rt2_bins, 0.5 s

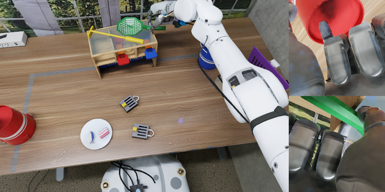R 801 -119 181, 2 21 -98, -99 12 0, 15, tips -53 -149 231, -51 -173 232, -23 -143 136, -2 -144 133, 17 -150 125. L 418 506 162, 1 17 -98, 100 -7 0, 34, tips -79 141 219, -80 186 221, -45 148 126, -24 151 123, -4 157 116. Camera 158 3 772, 46 -6 -89, -15 -99 -1

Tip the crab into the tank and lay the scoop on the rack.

0 114 121 152 127 128 120 255 128 128 128 128 128 128 128 128 128 128 128 128 128 128 128 128 128 128 128 128 128 164 128 128 128 128 128 128 128 128 128 128 128 128 128 128 128
